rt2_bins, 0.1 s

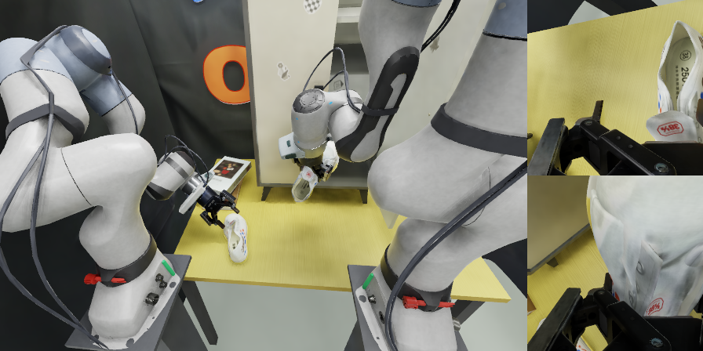R 379 -128 311, 42 -10 -90, -56 -81 -17, 69. L 325 165 119, -30 -73 -61, -23 68 -69, 88. Camera -295 -56 815, 79 11 -60, 10 -99 -5

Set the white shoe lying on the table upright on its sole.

0 132 134 119 123 130 142 170 128 128 128 128 128 128 0
